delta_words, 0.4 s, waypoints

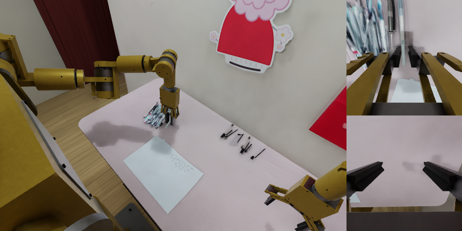R 353 666 169, 2 100 3, 67 1 -74, 91. L -16 748 644, 0 100 0, 88 0 -47, 19. Camera 764, 0 74 68, 100 0 0

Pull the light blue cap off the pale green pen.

R right 2 up 1 away 1 tipaway 0 L down 1 near 1 tipaway 0 close 1
